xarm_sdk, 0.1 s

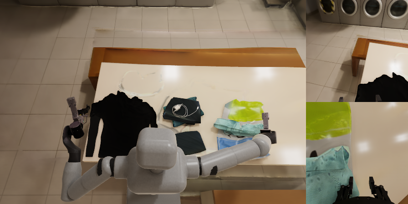R 300 -851 111, 36 -59 -73, -22 -81 55, 34. L 422 491 291, 82 21 -52, 25 -97 0, 71. Camera -139 27 1406, 47 -2 -88, -1 -100 1
right.set_servo_cartesian([300.1, -850.6, 110.8, 143.1, -24.8, 2.3])
right.set_gripper_position(411)
left.set_servo_cartesian([421.6, 490.6, 291.1, 179.6, -58.4, 15.0])
left.set_gripper_position(850)

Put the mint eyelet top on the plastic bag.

right.set_servo_cartesian([300.3, -850.6, 110.9, 143.1, -24.8, 2.3])
right.set_gripper_position(423)
left.set_servo_cartesian([421.6, 490.5, 290.9, 179.9, -58.4, 14.7])
